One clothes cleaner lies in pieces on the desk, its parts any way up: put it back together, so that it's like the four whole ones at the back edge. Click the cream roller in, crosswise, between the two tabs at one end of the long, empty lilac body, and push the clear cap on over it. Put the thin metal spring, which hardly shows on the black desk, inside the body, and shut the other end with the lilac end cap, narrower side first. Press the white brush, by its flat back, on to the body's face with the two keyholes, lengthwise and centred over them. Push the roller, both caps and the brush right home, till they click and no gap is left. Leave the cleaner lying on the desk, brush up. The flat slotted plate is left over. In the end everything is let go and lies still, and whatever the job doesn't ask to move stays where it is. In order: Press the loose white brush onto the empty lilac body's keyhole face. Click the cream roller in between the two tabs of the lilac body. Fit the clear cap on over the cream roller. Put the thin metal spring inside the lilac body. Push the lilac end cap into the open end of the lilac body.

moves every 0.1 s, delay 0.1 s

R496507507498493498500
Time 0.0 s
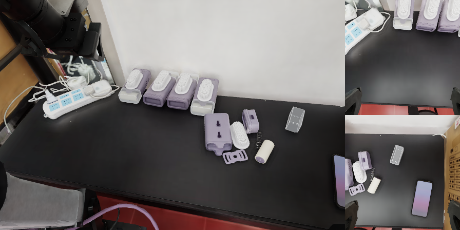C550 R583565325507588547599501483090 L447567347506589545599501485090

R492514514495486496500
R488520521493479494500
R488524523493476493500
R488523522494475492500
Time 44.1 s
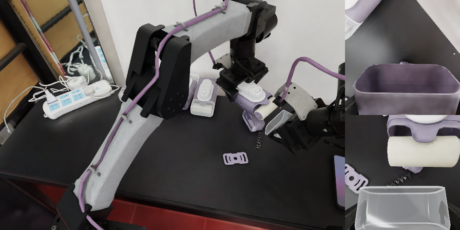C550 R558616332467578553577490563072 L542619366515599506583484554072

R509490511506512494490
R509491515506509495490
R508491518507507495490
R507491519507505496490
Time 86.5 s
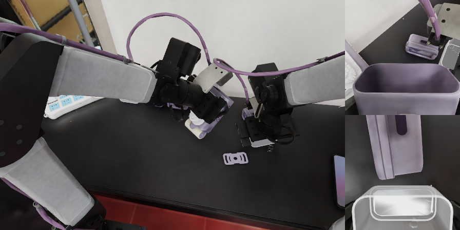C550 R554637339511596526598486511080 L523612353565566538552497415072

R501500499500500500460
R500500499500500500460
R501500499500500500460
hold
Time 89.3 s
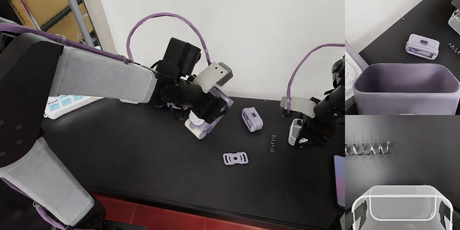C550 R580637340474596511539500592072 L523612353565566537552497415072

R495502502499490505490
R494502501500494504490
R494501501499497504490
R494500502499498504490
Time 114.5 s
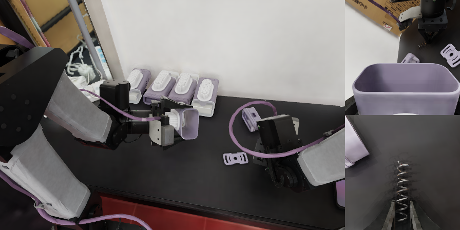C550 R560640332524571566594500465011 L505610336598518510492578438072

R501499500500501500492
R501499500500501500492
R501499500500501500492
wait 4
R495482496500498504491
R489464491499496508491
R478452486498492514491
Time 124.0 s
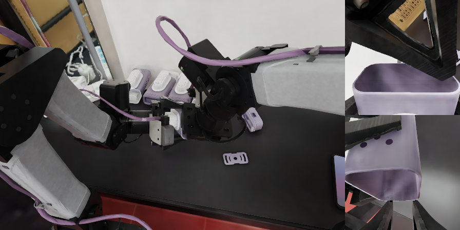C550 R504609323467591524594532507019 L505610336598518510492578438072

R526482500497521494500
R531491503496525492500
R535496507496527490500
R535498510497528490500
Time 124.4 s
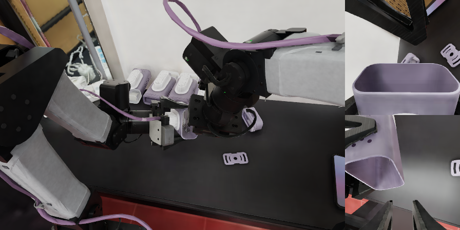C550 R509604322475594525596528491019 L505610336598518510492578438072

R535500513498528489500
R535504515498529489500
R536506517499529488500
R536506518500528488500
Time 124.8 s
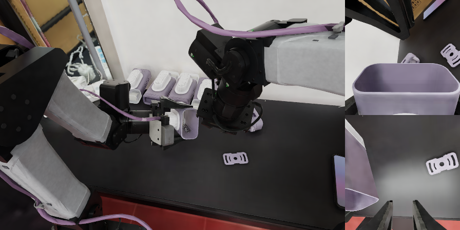C550 R518605326490596525593518467019 L505610336598518510492578438072

R535506520501528488540
R535507521501528487540
R534508522502528487540
R534509522503528486531
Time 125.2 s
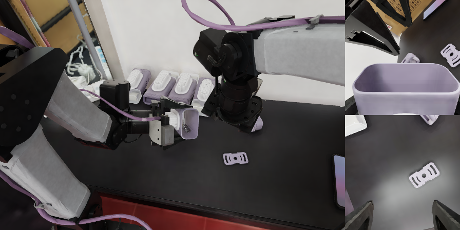C550 R527609332506597524583508445063 L505610336598518510492578438072

R534509522504527486520
R533509523505527485506
R533510524506527485500
R532511524507527484500
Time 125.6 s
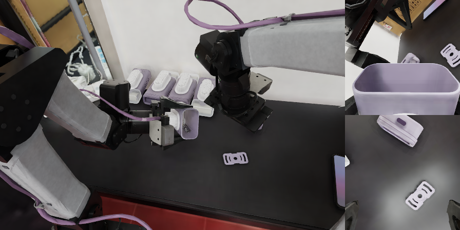C550 R534614340522595521568500427088 L505610336598518510492578438072

R531512524508526483500
R530512524508526483500
R524505516507519486500
R522504514507518487500
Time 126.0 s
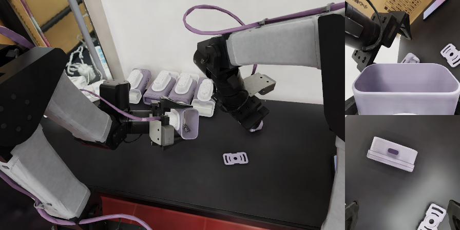C550 R540621348538591518550496413088 L505610336598518510492578438072

R520503512507516487500
R519505513507516487500
R518504508505513488500
R515502505504511489500
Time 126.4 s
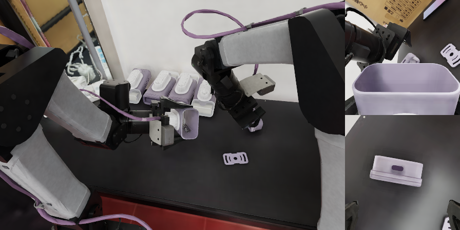C550 R543625353547587517537498407088 L505610336598518510492578438072

R513499505504510489500
R511500505504509489500
R511501504504508489500
R511501502503508489500
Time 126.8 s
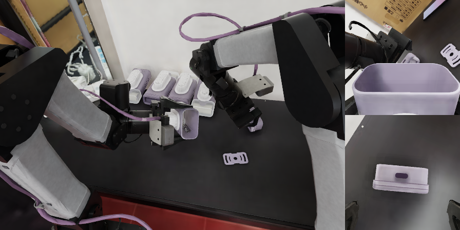C550 R544627355552584515529499404088 L505610336598518510492578438072

R510501503503508490500
R509499502503507490500
R509497500502505491500
R509495497501503492500
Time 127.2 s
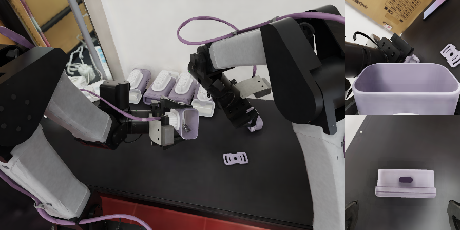C550 R545629357556581514523501403088 L505610336598518510492578438072

R508494497501502493500
R508495497500501493500
R508495497500501494500
R506496497500501495500
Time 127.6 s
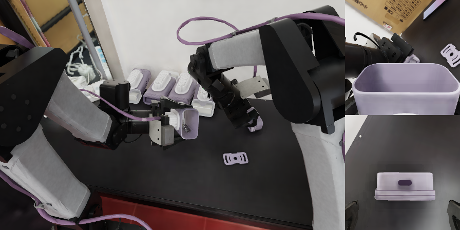C550 R546628357559579514522501402088 L505610336598518510492578438072

R504497498500500496500
R502499499
hold
hold
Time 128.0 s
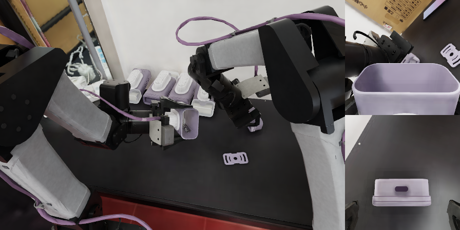C550 R547628356562577514521500402088 L505610336598518510492578438072

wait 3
R499508501
R500515501
R500518501
R501519501501501500500
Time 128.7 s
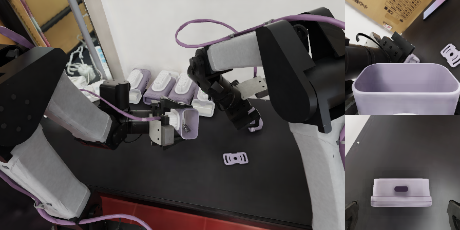C550 R547629357562577513521499402088 L505610336598518510492578438072

R502517501
R503515501
R504514500
R504512500
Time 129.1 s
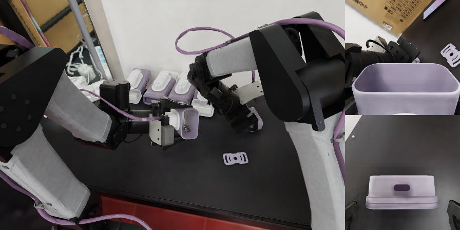C550 R547634357563577513521499402088 L505610336598518510492578438072

R503512501
R503512501
R503512500
R503509500
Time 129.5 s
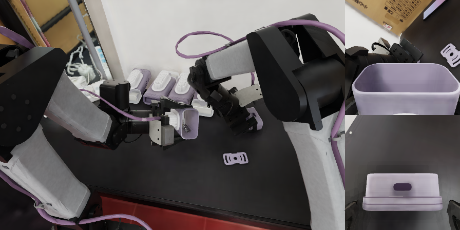C550 R547636357562577513521500402088 L505610336598518510492578438072

R503507500
R503505500
R503505500
R503505499
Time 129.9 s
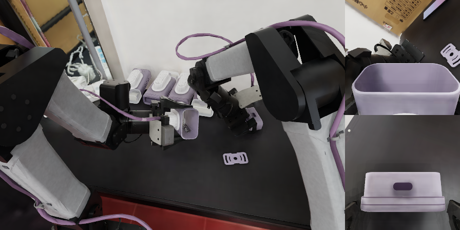C550 R547637357562577514521500402088 L505610336598518510492578438072

R503504499
R503504499
R503502500
R502501500
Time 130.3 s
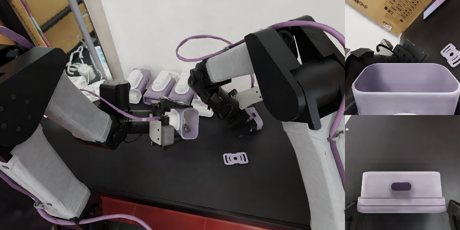C550 R547638357562577514521500402088 L505610336598518510492578438072

R502500500
hold
hold
hold
R500500500499500500460
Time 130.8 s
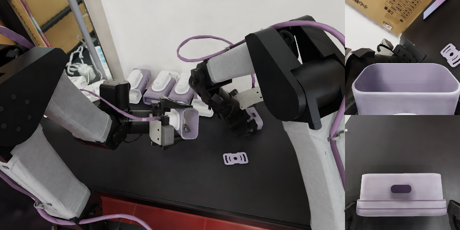C550 R548638357562577514521501402088 L505610336598518510492578438072

R500500500500500500460
R500500500500500500460
R500500500500500500460
R500500500500500500460
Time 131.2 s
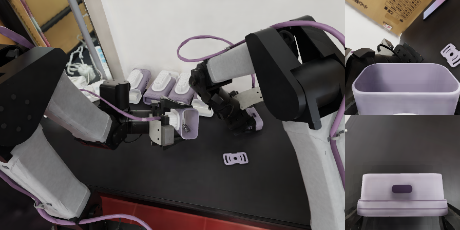C550 R548638357562577514521501402069 L505610336598518510492578438072

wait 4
R505486497500502506490
R510473494500504513490
R511467493501505515490
R511457494502505519490
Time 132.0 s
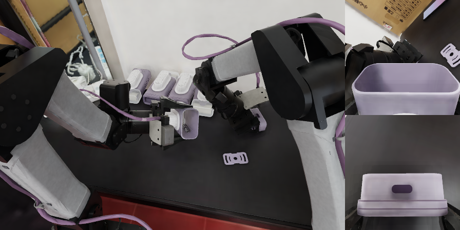C550 R551636356560579511518500402069 L505610336598518510492578438072

R508454492502504521490
R506460487500503521490
R509461484500503521490
R509461483500502522490
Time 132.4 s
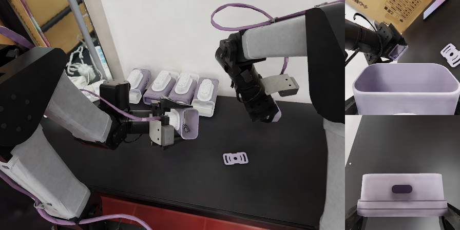C550 R558624355547588510510506401069 L505610336598518510492578438072

R507464483500502521490
R506463484500502522490 L514498497495501498490
R505464484500502523490 L529496494489503497490
R502466487501501521490 L535495493487504496490
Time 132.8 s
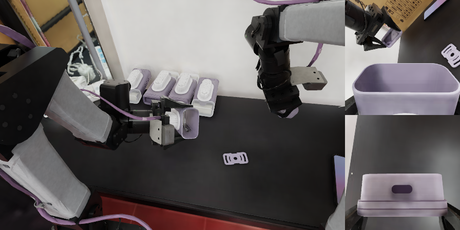C550 R564614350532594507502507400069 L506610336598518509492577436072

R501463490503501522490 L539493497485503496490
R499462491505501523490 L541490506485501495490
R498464492505501522490 L538489509487500495490
R498465492505502522490 L540490509485501495490
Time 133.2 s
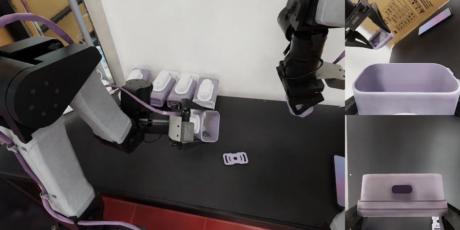C550 R570607347516599505494506400069 L519610333599515500489566426072

R495466493505502523490 L541490509484501495490
R494469494506501522490 L539491509485501495490
R493470494506502522490 L541493508485502496490
R491470494507502523490 L541493509484502496490
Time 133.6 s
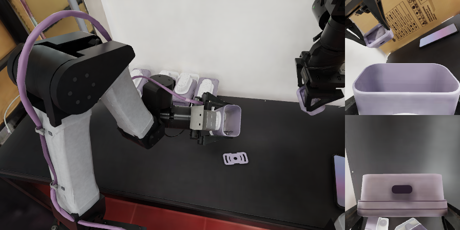C550 R573602344498600504487504401069 L532610335599511493488555417072

R490470497507502521490 L539494509485502496490
R488472498508502522490 L540495508484503496490
R487473499508503523490 L541496507482503497490
R487476499508502521490 L537495507484503497490
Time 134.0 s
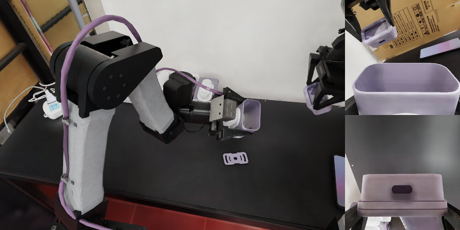C550 R575598342482598506480502402069 L544610337599507487485542410072

R487476500508503522490 L538495506483504497490
R485478502508503523490 L540496506482505497490
R485479503507503521490 L535497505485504498490
R485481504507504523490 L536498501483506498490
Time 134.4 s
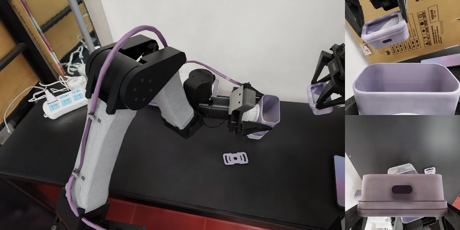C550 R575596340465593509474500403069 L556610340598501480481528406072

R485483505507504525490 L538497500482507498490
R486486505506504522490 L532498500485506498490
R486487505506504521490 L530498497485507499490
R484487505506503521490 L526497495485507499490
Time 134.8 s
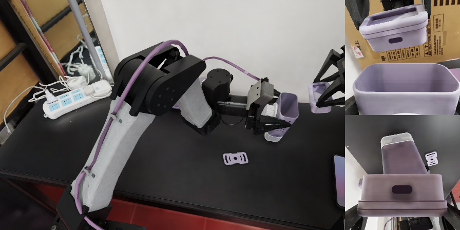C550 R575594340451586514468497405069 L567611341597497475475514404072

R485488504505503521490 L527497497486507499490
R486489503504503519490 L521498495489506499490
R485493503504501514490 L513503495492504500490
R484495503504500511490 L506506496495502500490
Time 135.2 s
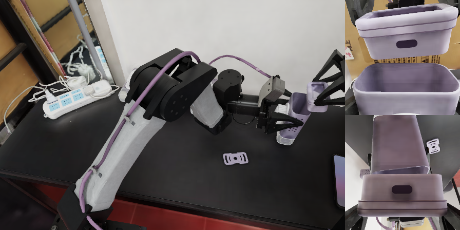C550 R574594341441579517465494406069 L575611341595493469469503405072

R486496504504500508490 L504506497
R488497506505500507490 L503504497
R490498507506500506490 L504500497
R490499507506500505490 L504498498
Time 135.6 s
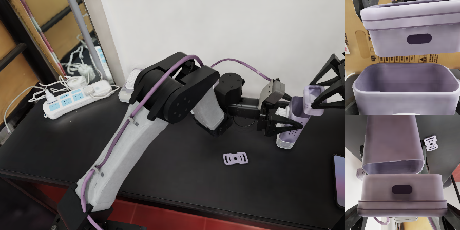C550 R573595340438577516465492407069 L575614341595493469468498405072

R491499508506500505490 L504499498
R491498508506500505490 L504500498
R491495508506500505490 L503500497
R491494508506500505490 L503499497
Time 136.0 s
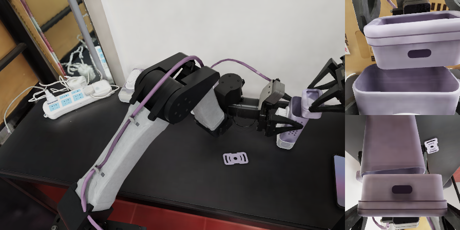C550 R573598340438577516465492407069 L575614341595493469468499405072

R491492508506500505490 L503498497
R490491507505500505490 L503498497
R490491506505500505490 L504498497
R490491506505500506490 L503499498
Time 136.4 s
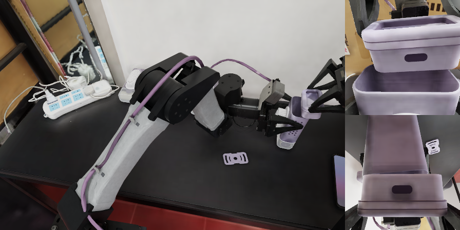C550 R573598340438577517465493406069 L575614341595492468468499405072

R491492505504500505490 L503499499
R493492504504500504490
R496494503503500502490
R498496501
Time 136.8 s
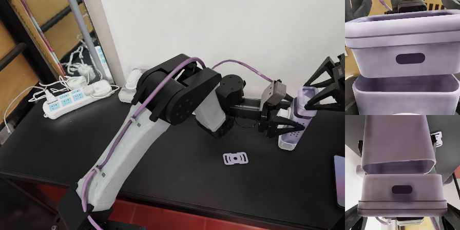C550 R571597342435573519465494406069 L576614340594492468467499405072

R500497500
R500498499
R500498499
R500498499
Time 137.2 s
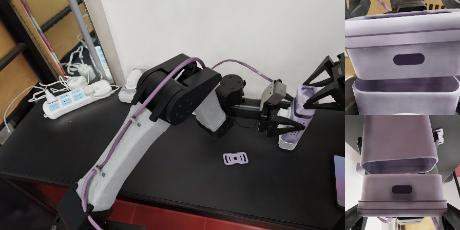C550 R570597342434573520465494406069 L576613340594491467467500405072

hold
hold
hold
hold
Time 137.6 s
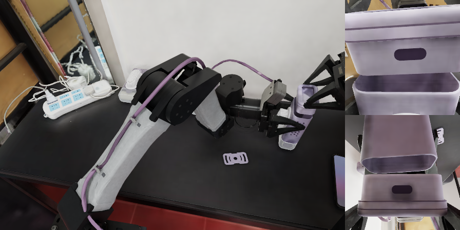C550 R570596342434573520465495406069 L576613340594491467467500405072

hold
R500504500497500497490
R500507500495501494490
R501509500494501493490
R503510500494502494490
R505508500495502495490
R505506499496502497490
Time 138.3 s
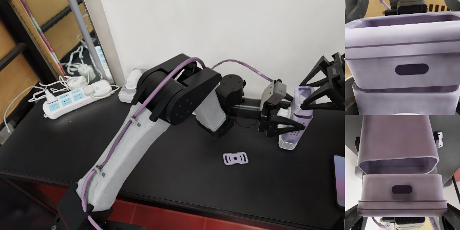C550 R569598342437576518466494406069 L576613340594491468467500405072

R504505499497502498490
R503504499497502498490
R503504499497502498490
R503504499497501498490
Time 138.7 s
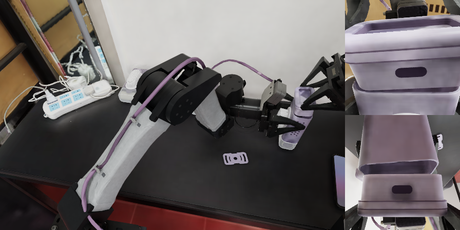C550 R570598342438577517466494406069 L576613340594491468468500405072

R502503500
R502502500
hold
hold
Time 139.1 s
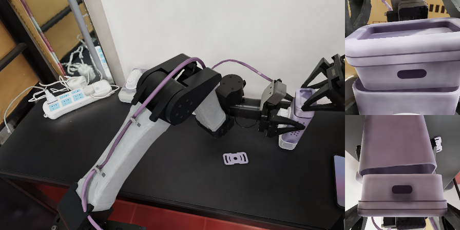C550 R570599342440578516465493407069 L576613340594491468468500405072

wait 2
R501501502500501502490
R502502503501501503490
R500502505501501503490
R497502507
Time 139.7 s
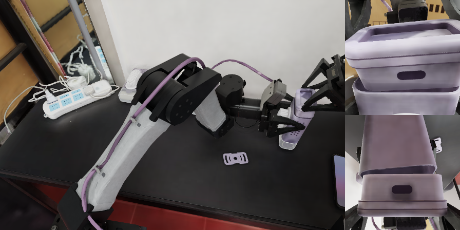C550 R570599342440578516465492407069 L576613340594491468468500405072

R496500507
R496499507
R496500507
R496501506
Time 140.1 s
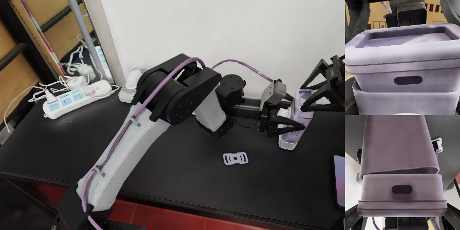C550 R570600342440578516464492407069 L576613340594491468468499405072

R499502505503500503490
R501503503503500504490
R501504501505500506490
R501505500507500507490
